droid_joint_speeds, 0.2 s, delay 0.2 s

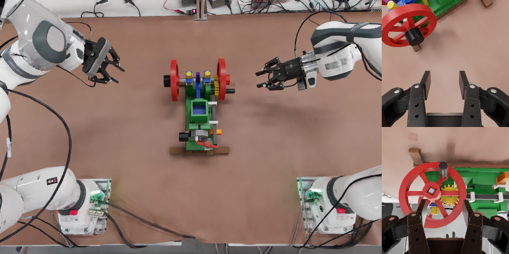R joints 26 6 -12 -138 79 125 43, 457 -238 185, 1 83 -56, -100 0 -2, 52. L joints 16 -21 -28 -139 -41 118 131, 423 320 300, -1 -42 -91, -86 47 -21, 43. Camera -47 30 1042, 33 2 -94, -1 -100 -3

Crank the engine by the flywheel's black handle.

[0.00, 0.01, 0.01, 0.00, 0.02, 0.01, -0.01, 0.41, 0.00, 0.00, 0.00, 0.00, 0.00, 0.00, 0.00, 0.51]
